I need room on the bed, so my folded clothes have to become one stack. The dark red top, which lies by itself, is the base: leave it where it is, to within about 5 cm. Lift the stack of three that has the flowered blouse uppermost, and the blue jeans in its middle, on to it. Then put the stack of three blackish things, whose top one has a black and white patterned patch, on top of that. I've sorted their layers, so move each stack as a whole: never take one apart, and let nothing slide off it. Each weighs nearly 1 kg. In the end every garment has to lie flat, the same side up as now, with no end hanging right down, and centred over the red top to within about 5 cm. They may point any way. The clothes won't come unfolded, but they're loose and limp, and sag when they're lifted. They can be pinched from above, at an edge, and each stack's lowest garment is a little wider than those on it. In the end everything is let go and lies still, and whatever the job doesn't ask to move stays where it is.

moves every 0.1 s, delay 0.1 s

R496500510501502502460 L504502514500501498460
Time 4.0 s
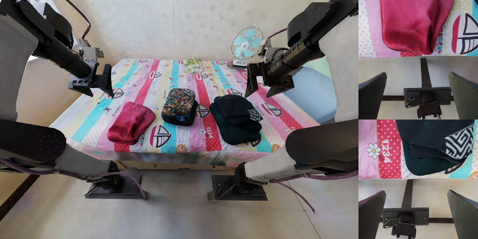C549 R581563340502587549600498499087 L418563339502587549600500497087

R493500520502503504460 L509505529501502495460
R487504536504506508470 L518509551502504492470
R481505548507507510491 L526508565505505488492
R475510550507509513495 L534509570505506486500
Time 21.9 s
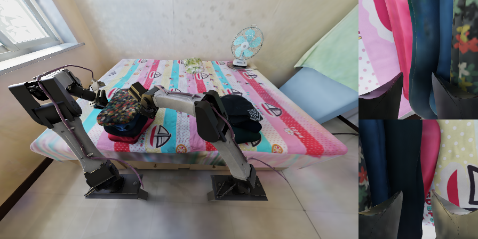C549 R450614359475576560588543482039 L384611371543580542590460484040

R551422501506501504500 L481435500519495497500
R565421507509501504500 L492435496520495495500
R570425511511500505500 L502434494520496496500
R576442510510499503500 L513434494520497496500
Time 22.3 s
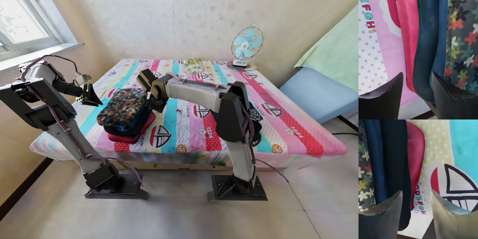C549 R466599358476575562589543483039 L377599368541576550590459488040

R577453511510498502500 L520435493520497497500
R578462510510498502500 L528445492518497495500
R578465509510497502500 L531456493515496494500
R578468507510496501500 L537464494514495493500
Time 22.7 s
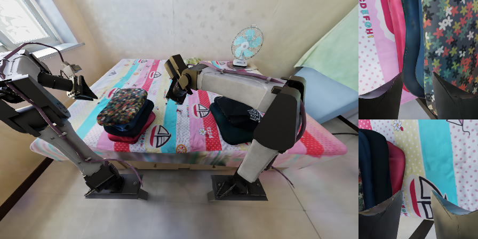C549 R493588363477571567589543485039 L381585365539569561591461485040

R577470507510495501500 L542467495513495492500
R576474506510494501500 L552469495511496491500
R575477505511494501500 L559471497510496491500
R573479504511493501500 L564476498509496491500
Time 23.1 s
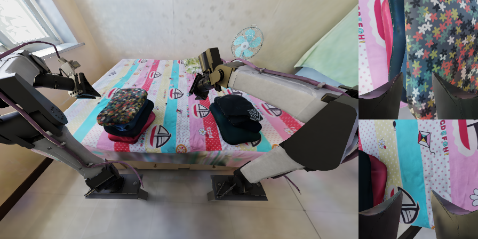C549 R522583367478566572589544487039 L390580363535562570592462487040

R572480503510492500500 L566480497507495491500
R571481502510492500500 L568486496505493491500
R569483502510491500500 L569490497504492491500
R568483501511490501500 L571493497503490491500
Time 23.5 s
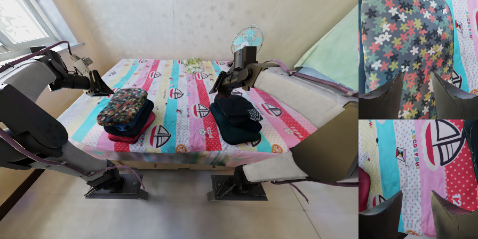C549 R550581370480563575589543488039 L410577364535555575591461486040

R567483500511490500500 L572495497503489491500
R566485500511489500500 L574499497502488492500
R565487502510489500500 L574501498501487492500
R562487503510489499500 L573503499501487492500
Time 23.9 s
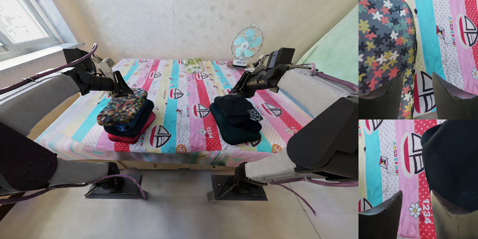C549 R578581371479559578589544491039 L437578364534552578590459487040

R559485504511490499500 L570505501500487493500
R554484503512490498500 L569506500500486493500
R552486503511491498500 L568506502501486493500
R547488502510492498500 L568512503500487494500
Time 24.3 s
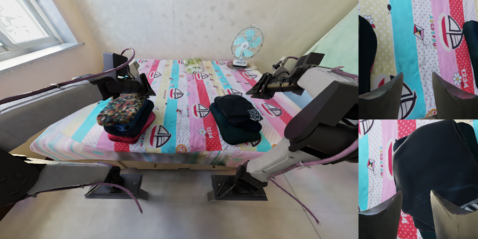C549 R601582371475556579589545496039 L465580363533551579590457490040

R546489503509492498500 L568514503499487494500
R543490503507492498500 L569509504501487493500
R542491504506492497500 L572497506504488491500
R540494504505493496500 L574490507506488490500
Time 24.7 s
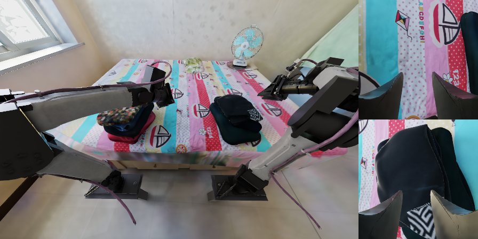C549 R617584370471555578589546500039 L490592362527556578591460498040

R539496504505493495500 L575490506505489489500
R537499504505494496500 L576494505505490489500
R536502505504494496500 L577496505504490489500
R532506505504494496500 L577499503503491490500
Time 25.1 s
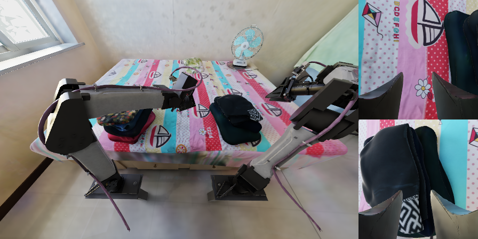C549 R629588371467557575589546503039 L516596362523555580591458502040

R529509505504495496500 L577500502503491489500
R522508505504496496500 L567498502503492489500
R518507504503496497500 L558496502503493489500
R511500504504497498500 L536489504503494489500
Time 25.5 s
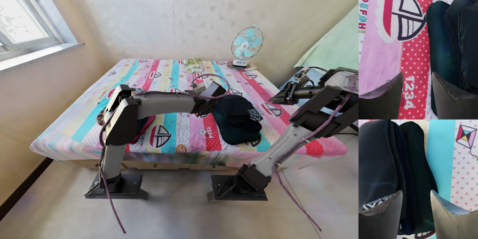C549 R637594371465559572589545506039 L540603361520555581590458506040

R508495503505499498500 L519484504503495490500
R505491502505500498500 L508481503503496491500
R504489502504500499500 L507481503503498492500
R503489502504500499500 L508483502502499492500
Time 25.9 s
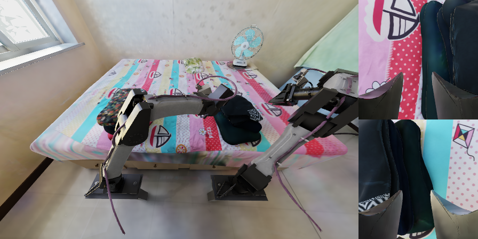C549 R639596372464560571589544508039 L545604361518553583589456509040

R503489502504500499500 L508484501502499492500
R502492501503501500500 L507485501502499493500
R502492501503501500500 L505489500501500495500
R500494501 L503491499501500497500
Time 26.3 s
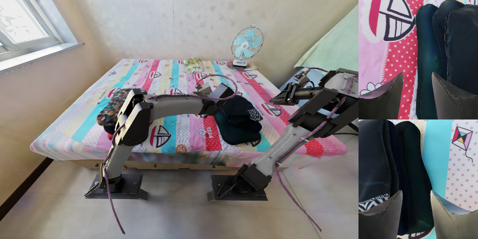C549 R640595372464559573590543509039 L546602362519551584587452510040

R499495500 L502493499
R498495500 L502494499
R498496499 L501494499
R498496499 L500495500
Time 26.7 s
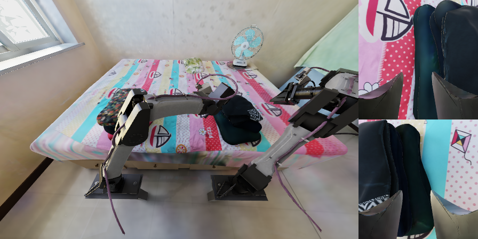C549 R640595372464558574590543510039 L547601362520551584586450510040

R499497499 L500496500
R499497499 L499497500
R499497499 L499497500
R499497499 L499497500
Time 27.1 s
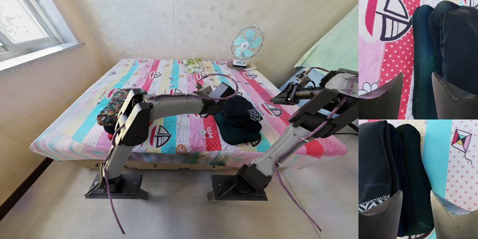C549 R640595372464558574589544509039 L547601362520551584586450510040

R499497500 L499498500
R499497500 L499498500
L499498500
L499498500
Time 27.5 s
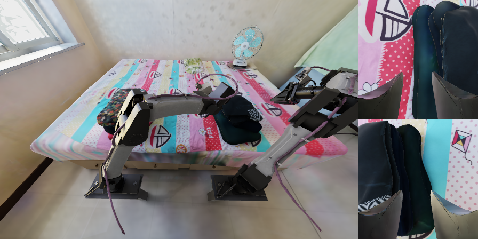C549 R640594372465557574590543509039 L547601362520551584586450510040

L499498500
L499498500
hold
hold
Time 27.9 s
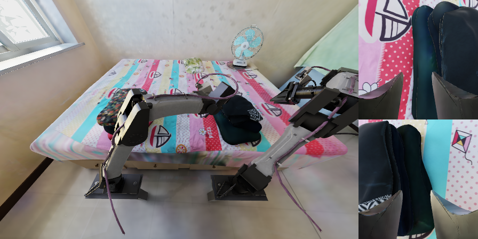C549 R640593372465557574590543509039 L547600362520550584586449510040

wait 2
L500502500
R495513506499499500500 L508512505
R489525512 L516522511
R481540515497498501500 L527537518499499499500
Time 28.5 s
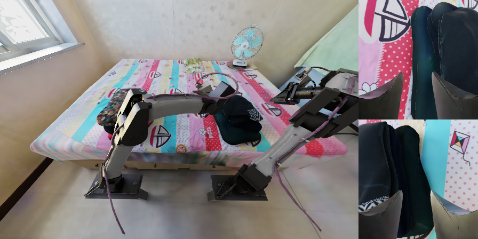C549 R640595373466557575590542510039 L548599362521549585585448509040

R472548517495497502500 L533559522
R468551513494498502500 L536576519496499503500
R469551507494499501500 L537578516497499503500
R475546500495500501500 L532569511497499502500
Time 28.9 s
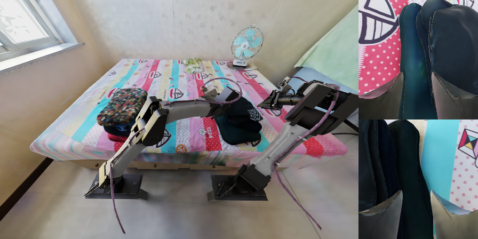C549 R632612379463558572590542513039 L559609368522548585583445509040

R480541497496500501500 L526563506
R487533496497500501500 L516555500498499502500
R492526497 L509550497498499503500
R497515499 L503540498499499503500
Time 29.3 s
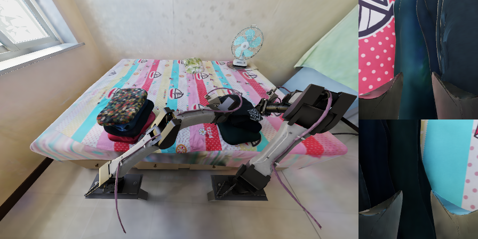C549 R626625378461559571589544512039 L567623371522549585582444510040

R498508500 L501531499499499503500
R498506501 L498528499499499504500
R498506501 L499528499498499504500
R498506500 L498529499498499504500
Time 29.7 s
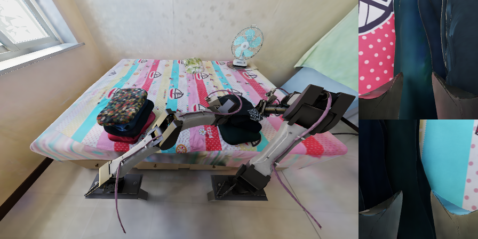C549 R626627378462559571589544512039 L568624371522548585582444510040

R498506500 L499528499498500504500
R499505500 L498525499499500504500
R499505500 L499517499
R499504500 L498515499499500503500
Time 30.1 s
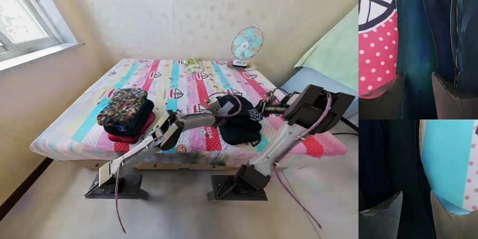C549 R626627378462560571589544512039 L568627371521548585582444511040

R499504500 L498514499498500503500
R499504500 L498514499498501503500
R499504500 L498514499498501503500
R499504500 L498514498498501503500
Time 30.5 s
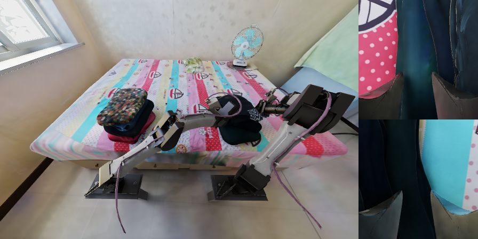C549 R626627378462560571589544511039 L568627371520548586582444511040

R499504500 L498513499498501503500
R499504500 L498513499498501502500
R499503500 L498512498498501502500
R499503500 L498512498498501502500
R499503500 L498512498498501502500
R499503500 L498512498498501502500
R499503500 L498511497498501502500
R499503500 L498511497498501502500
R499502500 L498511497498501502500
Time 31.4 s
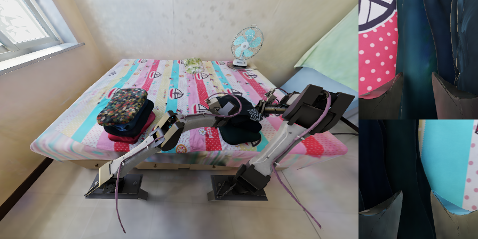C549 R626627378462560570590543511039 L568628371520548586582444511040

R499502500 L498510498498501502500
L498510498498501502500
L499510497499501502500
L499510497498501502500
L498510498498501502500
L498510498498501502500
L499510497498501502500
L499510497498501502500
L499509498499501502500
L498509498
R499503500500500500460 L499509498498501502460
R499505500500500500460 L499509498498501503460
R503508499499501497481 L500508498498501503464
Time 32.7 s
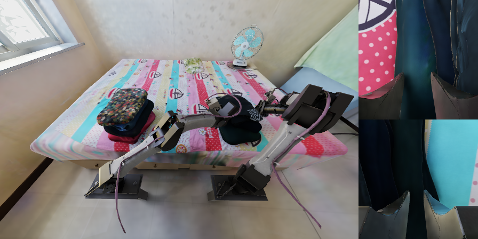C549 R624627379460558571588546513016 L569628371520547586582444512037

R502510497497501497489 L500507498499501502465
R502510497497501497489 L500506498499501502465
R503509497497501497489 L499507498
R502504497497501497490 L499502499
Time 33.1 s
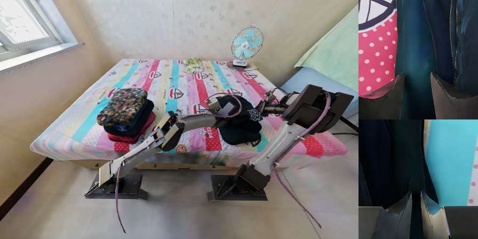C549 R624627379460558571588545513012 L569628371520548586582444512036

R502500497497501497490 L500495499
R504490497497501497490 L499486499499501500490
R505481498497501497490 L497477498500501497490
R506472499498502497490 L498468498500501495490
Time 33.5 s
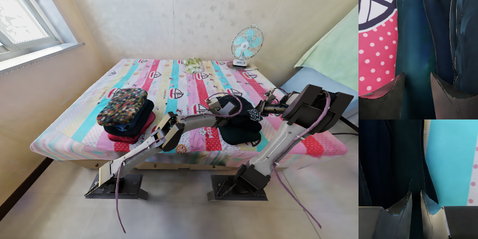C549 R624627379460559570589544513012 L568628371520548585583445512036

R506464499 L498460497500502494490
R507465500502502499490 L499461498501502494490
R507466502504502499490 L500463498502501495490
R507468504506502498490 L500465498502501496490
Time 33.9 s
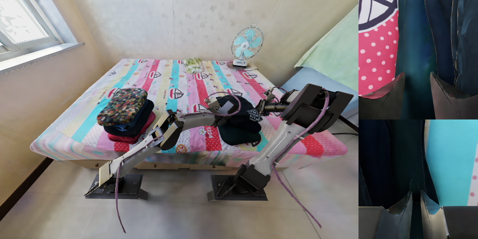C549 R624626377460564566589544510011 L568628371521550584582444512035

R507468505507502499490 L500465499502500496490
R507468505506502499490 L501464499502500496490
R507468504506502499490 L501464499503500496490
R506469506507502499490 L501465500503501496490
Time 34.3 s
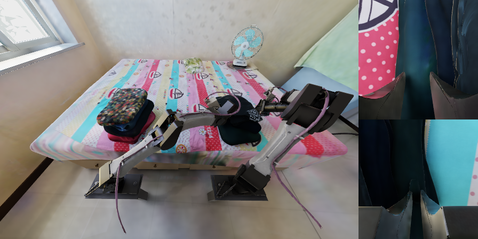C549 R624625377460564566589545510011 L567627371521550584582444513028

R504472506507501499490 L504471500503501495479
R503473505506501499490 L506475500502501494487
R503474505506501499490 L505475500502500494487
R503475505506501499490 L505475500502500494488
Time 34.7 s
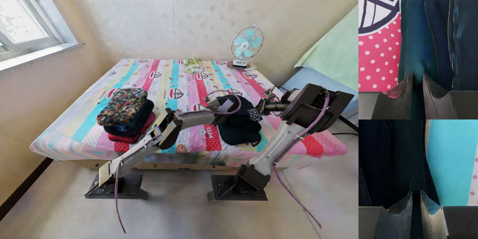C549 R624624377460564566589545510011 L566625371520550584583445513014

R503480503505501499490 L505476500502500495490
R502488502504500500490 L504478500502500495490
R502498500 L503481501502499496490
R502504500 L502484501502499497490
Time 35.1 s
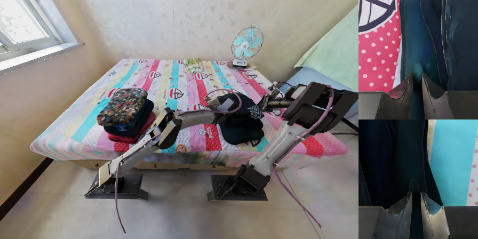C549 R624617379461561569589544511012 L567624370523550583582444512012

R501506500 L501485502503498497490
R501506500 L501486502503498497490
R501507499 L501487502502498498490
R501507499 L501488502502498498490
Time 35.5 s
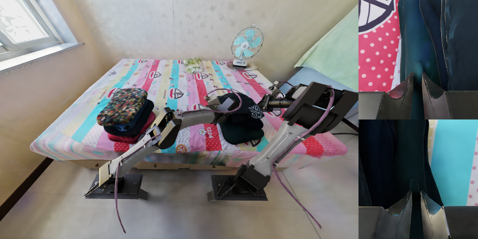C549 R625616379461559570589544512012 L567623370523550583582444511011

R501507499 L501488502502498498490
R501507499 L501489502502499498490
R501507499 L501489502502499498490
R501507499 L500490503502499498490
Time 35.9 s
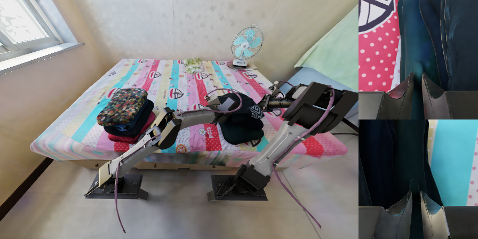C549 R625616379461559570589544512011 L567623370523550583582444511011

R501507499 L500491503502499498490
R501507499 L500492503
R501506499 L500492503
R500506498 L500494503
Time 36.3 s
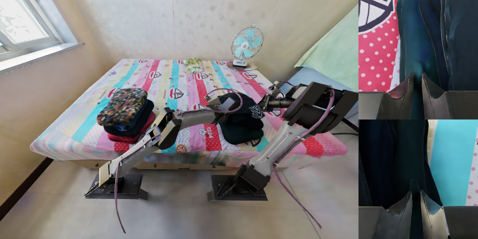C549 R625616379461559570589543513011 L567622370523550584582443511011

R500506498 L500494503
R500506498 L500495502
R499506498 L499495502
R499505499 L499496502
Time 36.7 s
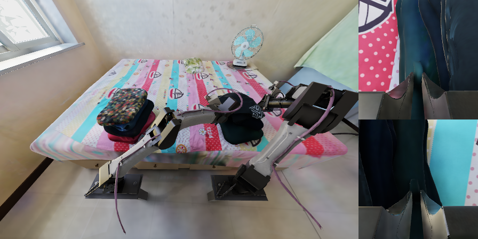C549 R625616379461560570589543513011 L568621370523549584581443511011

R499505499 L499497502
R498505499 L499499502
R499505499
R498504499
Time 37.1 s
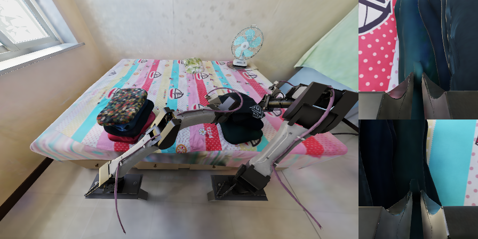C549 R625617379462560570590543513011 L568621370523549584581443511011

R498504499
R499504499
R499504499
R499503499
R499502499
R499501499
hold
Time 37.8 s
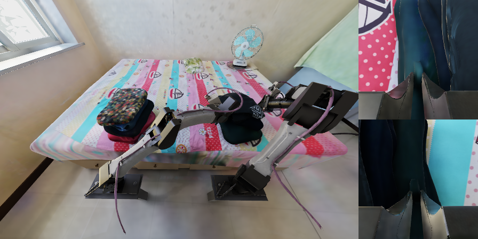C549 R625617379462560570590543512011 L568621370523548584581443511011

hold
R496486499 L497485500500500498490
R492470499 L494470500
R484450500500501500490 L487450499
R480430503503501498490 L482436499500502496490
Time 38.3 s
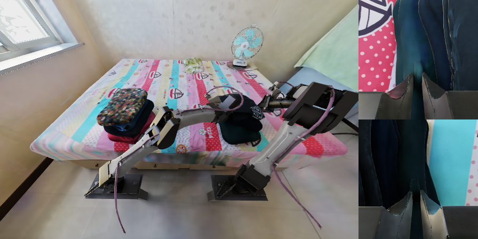C549 R625616377461563568589545509010 L566617370522549585582443511011

R468415504506501497490 L475433500500503498492
R472421507509500496490 L480462499499503501492
R468417506510501495490 L476478496497505507492
R463422502508502495490 L468494495495506513492
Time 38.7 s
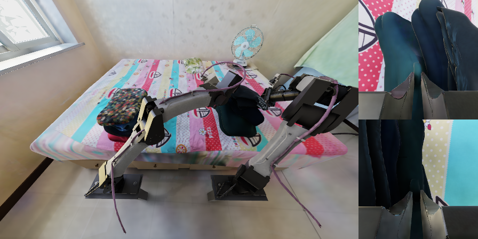C549 R617603377460564566588547508010 L559587372525542588574434510010

R454422497507503496490 L459498494493508517492
R466435499507503495490 L472507494494508514492
R462436497507504497490 L468503494494509513492
R455439495506504498490 L463506494493509513492
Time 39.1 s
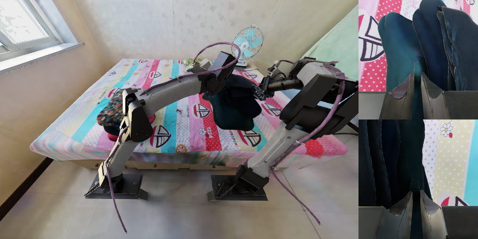C549 R604588377461563567589545508010 L546573372523542588577437510010

R447438493505506499490 L454509493492510514492
R441437492505506499490 L448504493493510513492
R446443490505507500490 L453507493493511511492
R454453490505507501490 L461515493493511511492
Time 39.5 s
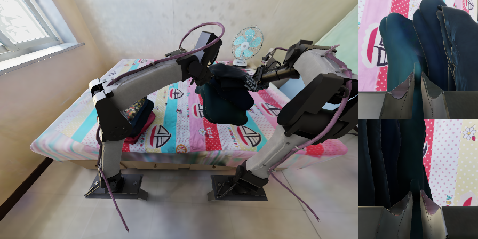C549 R587575376462563568589546508010 L529561372524542588578438509010

R461461491504507500490 L469525494492511512492
R475472493503507500490 L484537496491511513492
R476475493503507499490 L483538497491511513492
R471473493504507499490 L479536497491511512492
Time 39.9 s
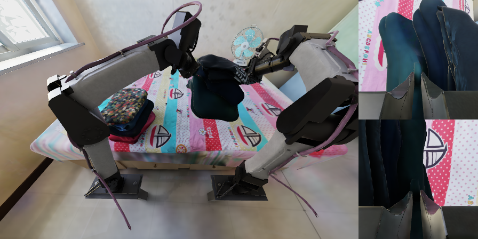C549 R574567375461562568587548506010 L515553372525542587578438507010

R465470492504508499490 L472531496491511511492
R473471492505507500490 L481528495492510509492
R473471492506508501490 L481528496493510509492
R469473492506508501490 L479532498492511509492
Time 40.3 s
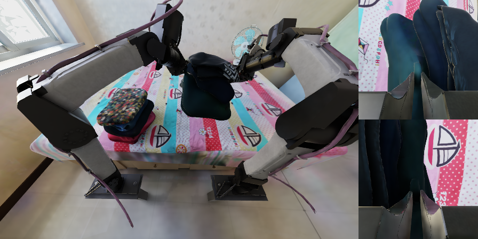C549 R562563374461563568587549505010 L503550371526542587579439506010

R466474492505509500490 L473535499491512510492
R475476494505508500490 L483535499491511509492
R475476493506508501490 L483536498491511509492
R472475493506508501490 L480537499491512508492
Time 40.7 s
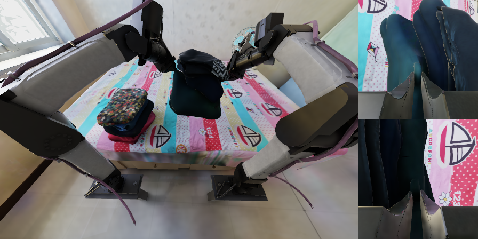C549 R550561373461563567586550503010 L491547371526542587580440505010

R467473493507509501490 L474537499491513508492
R477474495508509501490 L484536499491512508492
R478474495508509501490 L484536499491512508492
R474473493508509502490 L481538500491513507492
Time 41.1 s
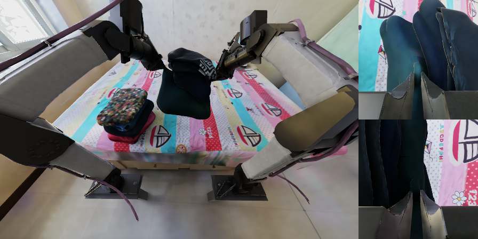C549 R538560371462564567586551501010 L479545371526542587580441504010

R469473494508510502490 L474540501490514507492
R478473496509509502490 L484538500490513507492
R479473498509509502490 L484538501490513506492
R474473498509509503490 L481539503490513506492
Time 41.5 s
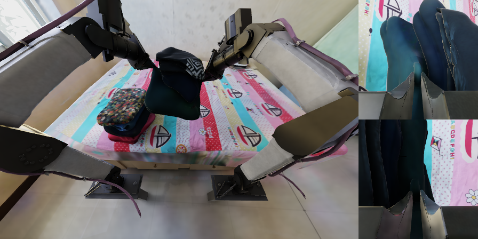C549 R526560369463564567586551498010 L468544371528542586581442503010

R468472498509509503490 L473539503490513506492
R477472502509508503490 L481539503490512506492
R476473504509508504491 L480539504490512505492
R472475504509509504491 L477541507490512504492
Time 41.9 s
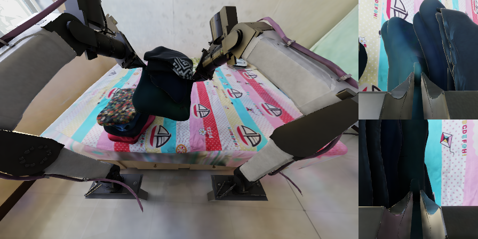C549 R515559366464563568585552497010 L457543370529543586582443500010

R465476504509509505491 L470541507489512504492
R475476505509508505491 L479539506489511504492
R475473505509509506491 L479537506490511503492
R472468505511510507491 L476533508491512502492
